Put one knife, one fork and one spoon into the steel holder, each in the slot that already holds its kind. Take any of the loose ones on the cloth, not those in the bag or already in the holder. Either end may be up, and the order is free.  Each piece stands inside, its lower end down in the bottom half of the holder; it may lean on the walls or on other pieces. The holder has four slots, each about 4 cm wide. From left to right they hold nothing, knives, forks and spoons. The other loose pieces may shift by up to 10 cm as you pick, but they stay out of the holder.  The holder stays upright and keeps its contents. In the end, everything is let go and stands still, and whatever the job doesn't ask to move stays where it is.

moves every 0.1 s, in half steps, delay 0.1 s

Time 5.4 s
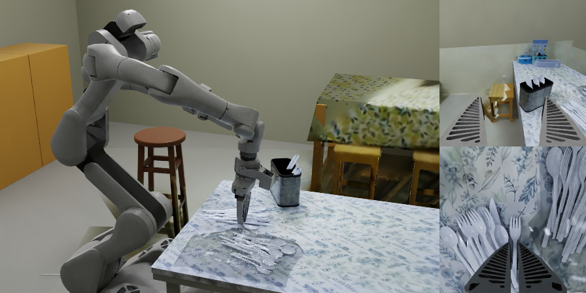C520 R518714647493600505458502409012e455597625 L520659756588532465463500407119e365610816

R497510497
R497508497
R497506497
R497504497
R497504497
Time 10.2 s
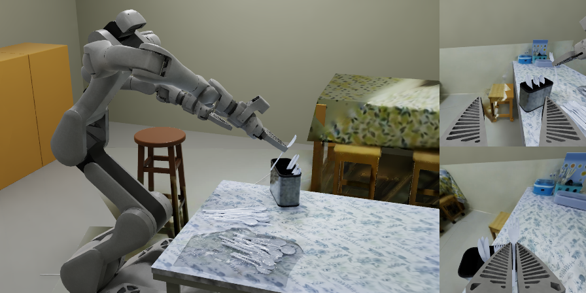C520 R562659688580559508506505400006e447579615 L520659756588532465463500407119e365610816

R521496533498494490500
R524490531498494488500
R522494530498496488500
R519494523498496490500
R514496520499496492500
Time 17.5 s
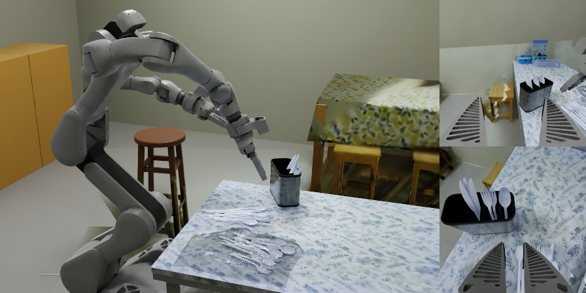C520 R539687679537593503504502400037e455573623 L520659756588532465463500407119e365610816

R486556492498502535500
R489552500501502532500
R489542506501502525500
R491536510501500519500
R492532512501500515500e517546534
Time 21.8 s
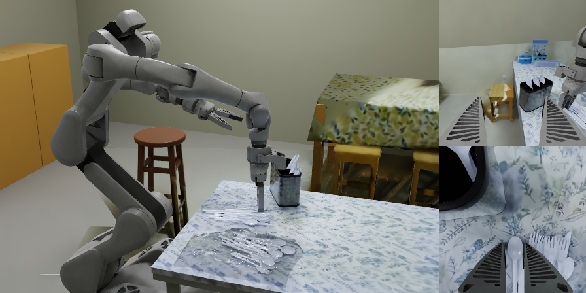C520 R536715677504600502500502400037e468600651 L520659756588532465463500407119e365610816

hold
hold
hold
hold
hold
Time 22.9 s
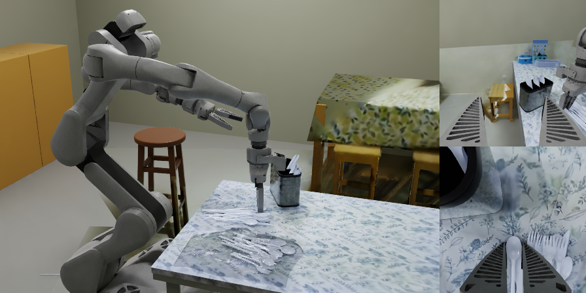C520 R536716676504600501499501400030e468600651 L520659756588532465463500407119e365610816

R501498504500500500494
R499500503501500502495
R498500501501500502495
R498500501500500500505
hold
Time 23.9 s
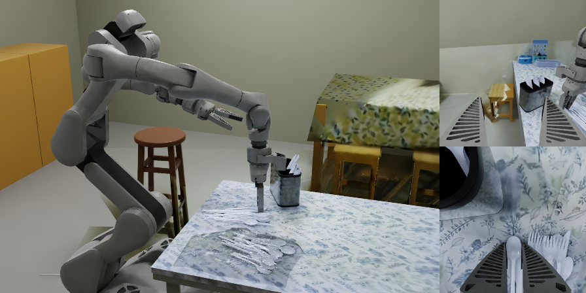C520 R536716676504600501499501400030e468599650 L520659756588532465463500407119e365610816

R500484500501498497500
R501468502
R509442501507496485500
R511428502512492474500
R517414494515488467500e438434367
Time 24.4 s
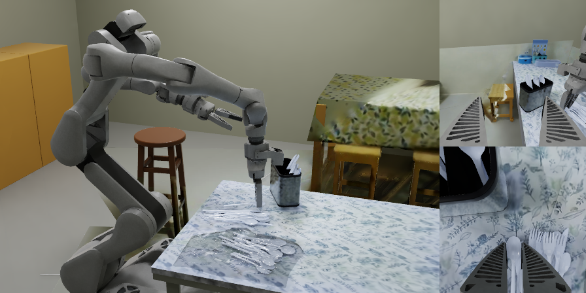C520 R535708677510599505504505400030e463592639 L520659756588532465463500407119e365610816

R522408496518488463500
R518414497519488465500
R520412501517488466500
R525412505517488466500
R528412507519488465500e420508440
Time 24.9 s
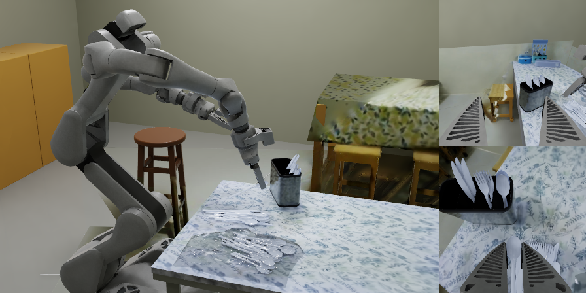C520 R539688678537590522520516403030e446583615 L520659756588532465463500407119e365610816

R532416505519488465500e422518450
R525428505518490468500
R531428510518488468500
R539424513517486466500
R545430513517488466500
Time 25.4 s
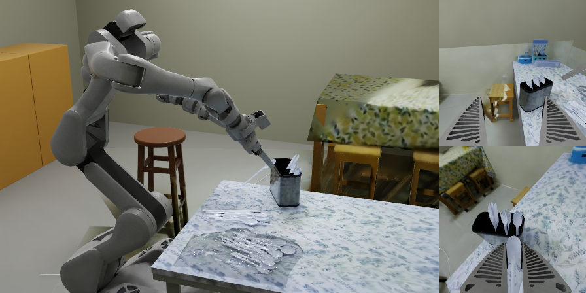C520 R547669680557572540537521409030e431586606 L520659756588532465463500407119e365610816

R549434516517488466500
R554440518517486466500e480542497
R558446517517488466500e491546503
R551468515516490473500
R547474517512490476500
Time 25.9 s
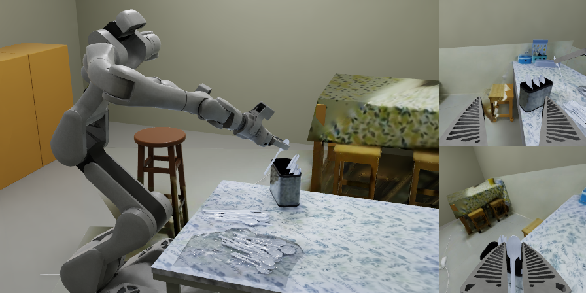C520 R560656685569547556552521417030e426593604 L520659756588532465463500407119e365610816

R542474516511490479500
R523486511506494487500
R519490510505496490500
R521486511504494488500
R521488511504494488500
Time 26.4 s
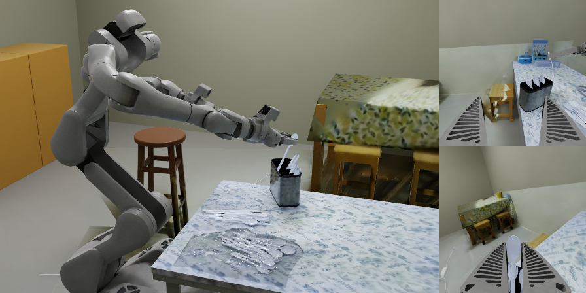C520 R567652687571535562559519422030e429598607 L520659756588532465463500407119e365610816

R519488510505496490500
R514490510504496492500
R511492507502496493500
R511490507502496493500e505520509
R511490507502498493500e505520509
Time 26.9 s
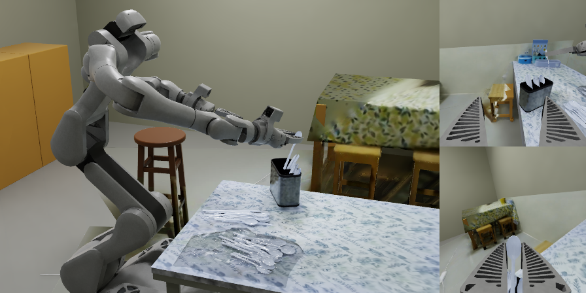C520 R571649689571528565563517424030e432602609 L520659756588532465463500407119e365610816

R507504506503498497500
R507500506502498495500
R504494505
R500494504
R501494504
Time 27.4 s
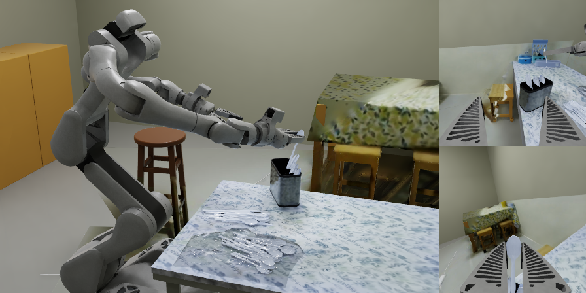C520 R572650689571526565563517424030e432604610 L520659756588532465463500407119e365610816

R501494504
R501494502
hold
hold
hold
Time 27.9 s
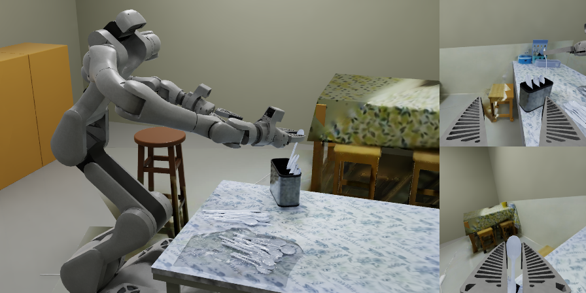C520 R573649689571525566564517425030e432605610 L520659756588532465463500407119e365610816

hold
R496524500
R491548499
R485572501
R481584501
R486558503
R486556503
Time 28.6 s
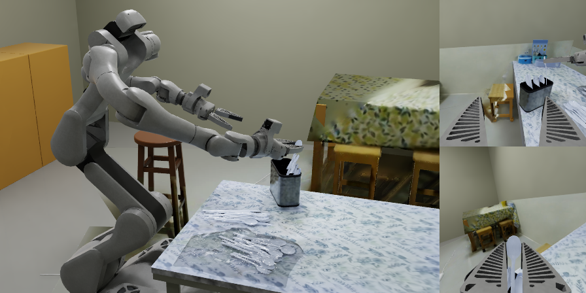C520 R571662689571525565563516424030e431611612 L520659756588532465463500407119e365610816

R486560503
R484560504e493536515
R487550505e493534515
R490548502
R490542502
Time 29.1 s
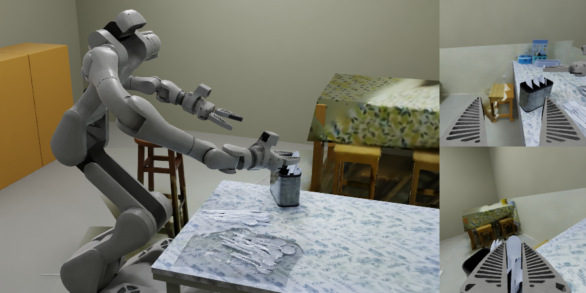C520 R568673689571525565564516425030e431617615 L520659756588532465463500407119e365610816

R494526502
R494522502
R494520502
R495518504
R495516504
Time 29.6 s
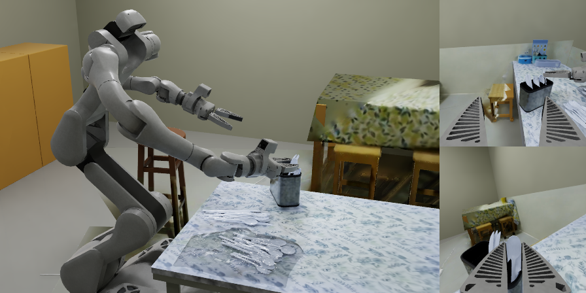C520 R568678688571525565563516424030e430620617 L520659756588532465463500407119e365610816

R495516504
R494516502
R494516502
R494512502
R497508503
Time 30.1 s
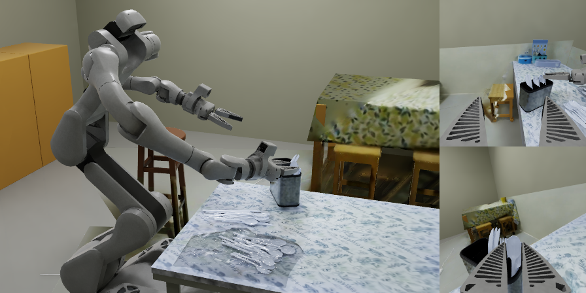C520 R567680688571525565563516424030e430621618 L520659756588532465463500407119e365610816

R497506503
R497506503
R497506503
R497506503
R496506501
R496504501
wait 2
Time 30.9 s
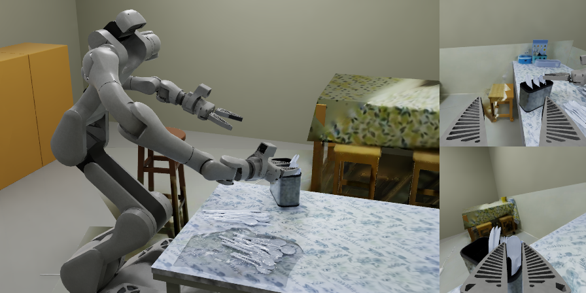C520 R567681689571525566564517425030e430622618 L520659756588532465463500407119e365610816

hold
R500500500500500500514
R500500500500500500509
hold
hold
hold
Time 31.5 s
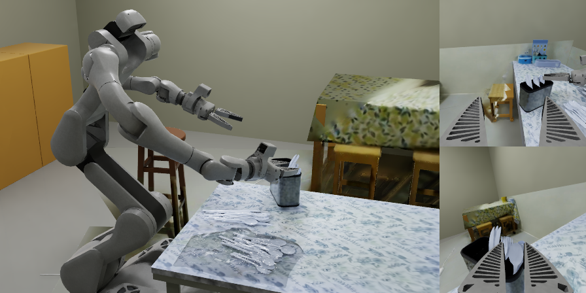C520 R567681689571525566564517425039e430621617 L520659756588532465463500407119e365610816

hold
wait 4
R480490482497496499500
R460480466495492498500
R456476461490486495500
R458478467485480493500
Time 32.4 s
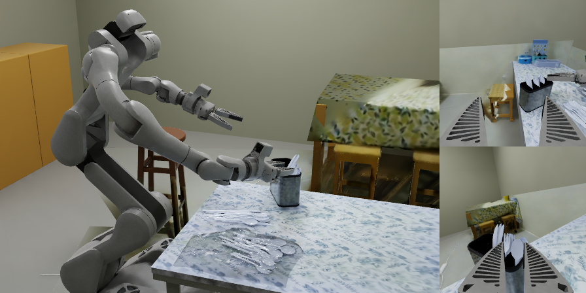C520 R560679685567527569568513428039e427618614 L520659756588532465463500407119e365610816

R462484473479476491500
R466488476479474489500
R467492480479472489500
R466496483477470489500
R465496487477470489494
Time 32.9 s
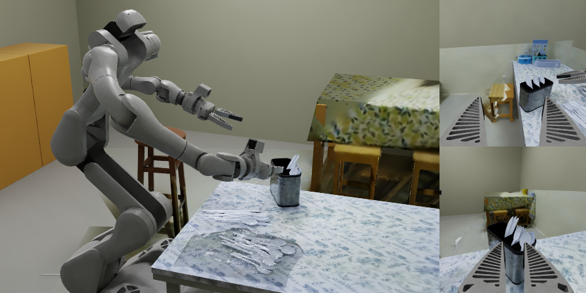C520 R549678680551536578585495447039e427613611 L520659756588532465463500407119e365610816

R464496490479470489494e509494501
R462498491479472489488e509496501
R463502492479472489488
R463502492479470489493
R467496493478470487500
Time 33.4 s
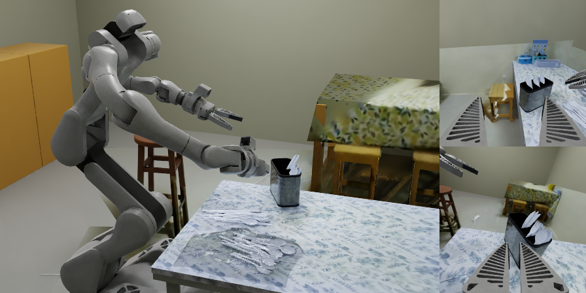C520 R538680678533548581594479474020e429611611 L520659756588532465463500407119e365610816

R466500494479470489500
R464502494479470489500
R464504494479470489500
R462504495479470489500
R462504495477470489500
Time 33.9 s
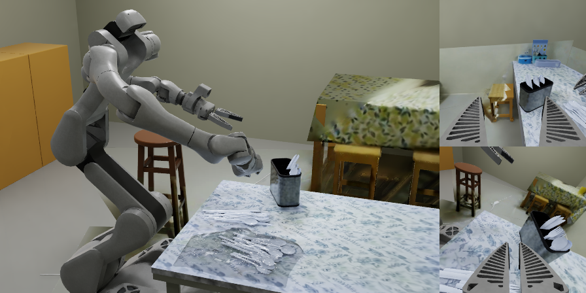C520 R528682676517561577595468505020e433607611 L520659756588532465463500407119e365610816

R463504497477470489500
R463504499479470489500
R461504499479470489500
R461506498479468489500
R463506497479470489500e503484497
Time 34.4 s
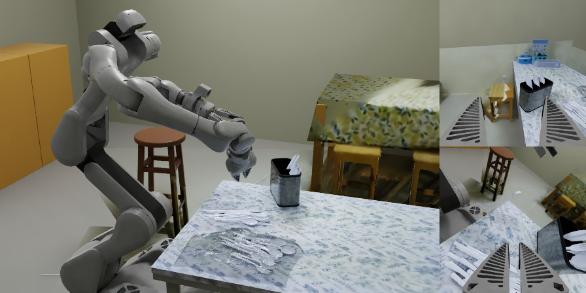C520 R517685675504575566586464536020e434602610 L520659756588532465463500407119e365610816

R463508497479470489500
R467504497479470489500
R467504497479470489500
R463508499479470489500
R463512497479470489500
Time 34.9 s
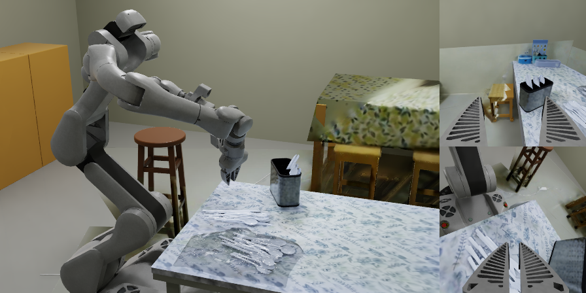C520 R506689674494587548567467567020e435597609 L520659756588532465463500407119e365610816

R467512497479470489500
R468512499479472489500
R467514497477472489500
R466516495477472489500
R467516497477470489500
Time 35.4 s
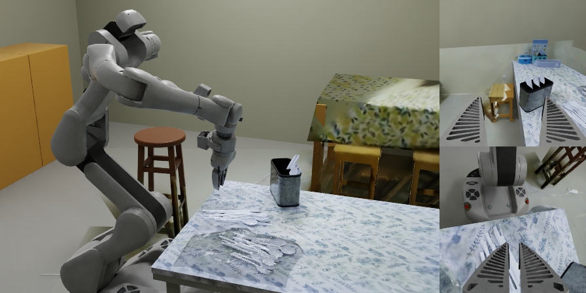C520 R497693674492595530546476586020e435594608 L520659756588532465463500407119e365610816

R467518497478470491500e509478501
R470520498479470491500e511478502
R477520502478470487500
R478522504481474488500
R484516504487484494500
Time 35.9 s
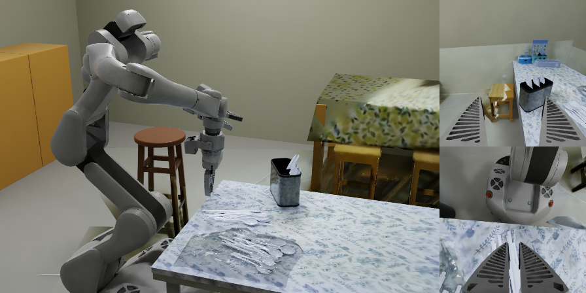C520 R489700673496600509519492598020e437591609 L520659756588532465463500407119e365610816

R488516502492488496500
R489522500492490496500e510490505
R487522500492492496500e510486505
R503508503495492493500
R503506503496494495500
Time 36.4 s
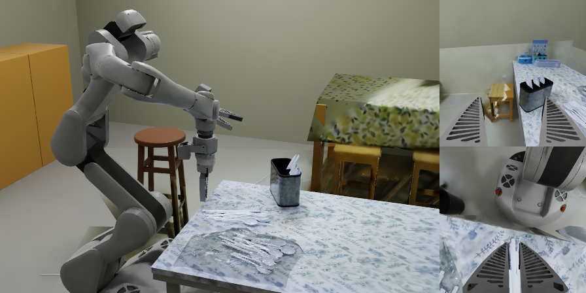C520 R486704673498600503511498599020e438591610 L520659756588532465463500407119e365610816

R499508503
R498510501497496499500
R496510500495496498500e513486506
R494510500495496498500e513484506
R508502504
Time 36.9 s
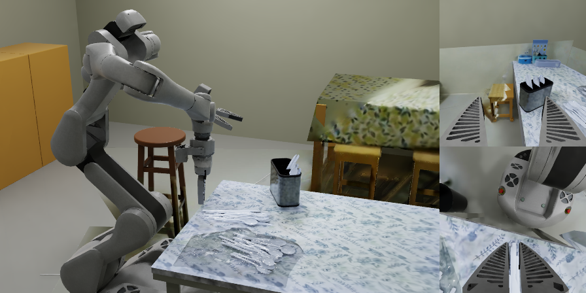C520 R484707673499600499507501600020e439590610 L520659756588532465463500407119e365610816

R508500504
R505498502
R505498502
R504498500
R504498500
R504500500
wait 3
R502516499
R502528499
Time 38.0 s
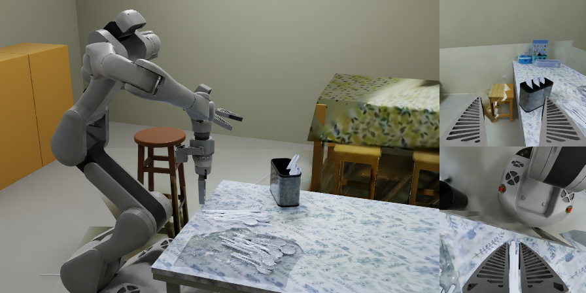C520 R485707673500600499507501600020e440590611 L520659756588532465463500407119e365610816

R496532500
R496526500
R496518501
R496514501
R496514501
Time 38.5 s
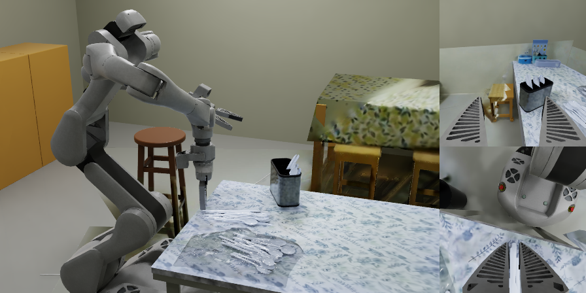C520 R485713673500600499507501600020e441592612 L520659756588532465463500407119e365610816

R496516501
R496514501
R496512501e506496504
R498510501e506496504
R504506500
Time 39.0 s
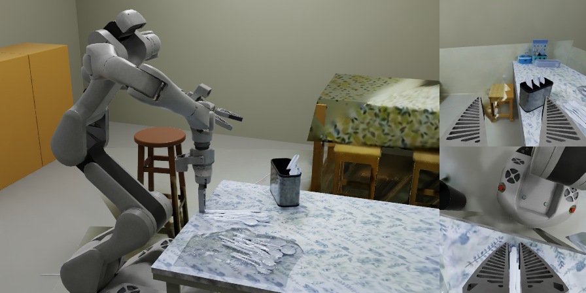C520 R485716673500600499507501600020e441593612 L520659756588532465463500407119e365610816

R502504499
hold
R498504501
R496504501
R496502501
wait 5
R496502501500500500495
R496502501500500500495
R497502499500500500495
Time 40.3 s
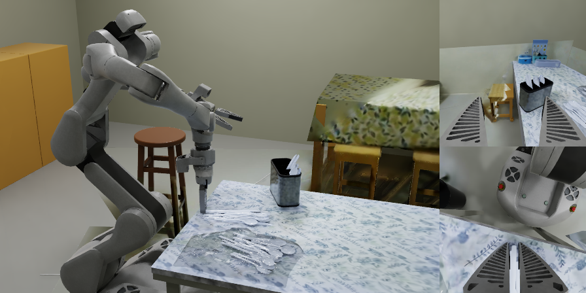C520 R485716673500600499507501600015e442593612 L520659756588532465463500407119e365610816

R496502500501500502495
R496502501501500502495
R496496501501500502495
R496496501501498502495
R494496502501498502495
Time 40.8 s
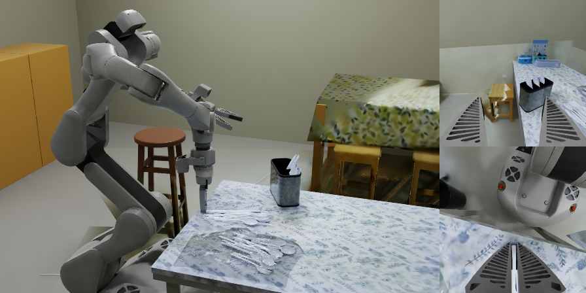C520 R485716673500600499507501600008e442593612 L520659756588532465463500407119e365610816

R496496501500500500495
R498498501500500500508
hold
hold
hold
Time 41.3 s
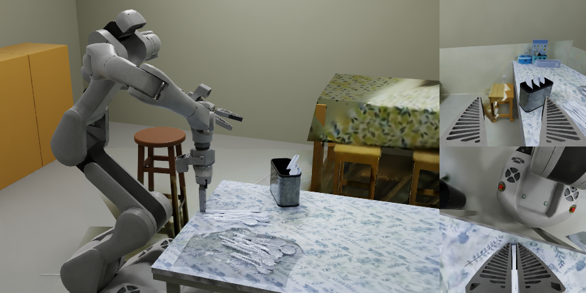C520 R485716673500600499507501600008e441592612 L520659756588532465463500407119e365610816

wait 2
R498482501501502502500
R498466501503504503500
R504444505511512507500
R511428507516520509500
R518422504521526511500
